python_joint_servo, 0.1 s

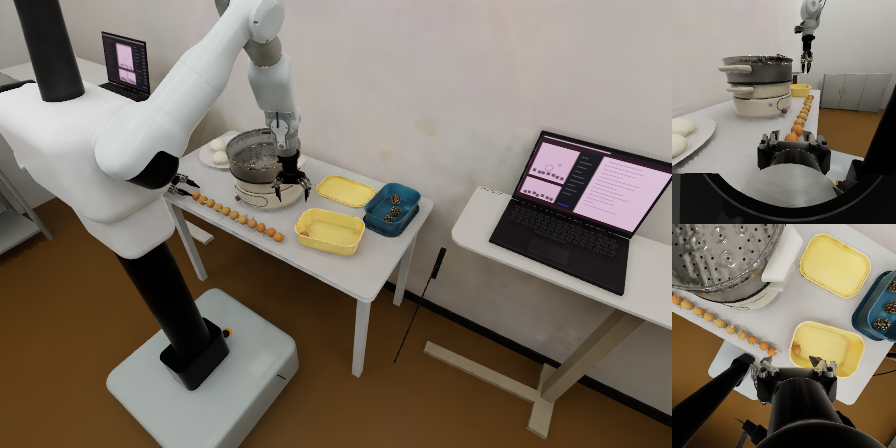R joints 68 76 -137 104 144 -32 1, 427 -192 173, 0 0 -100, 52 -85 0, 88. L joints 63 -39 -14 -60 -36 -32 73, 359 307 47, 33 -89 -31, -94 -34 -1, 57. Camera -252 -836 913, 61 42 -68, 57 -82 0
right.servo_j([1.189, 1.319, -2.398, 1.817, 2.508, -0.556, 0.019])
right.gripper.move(0.088)
left.servo_j([1.106, -0.681, -0.249, -1.052, -0.628, -0.561, 1.267])
left.gripper.move(0.057)

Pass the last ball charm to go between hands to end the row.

left.servo_j([1.199, -0.594, -0.303, -1.166, -0.694, -0.516, 1.252])
left.gripper.move(0.060)
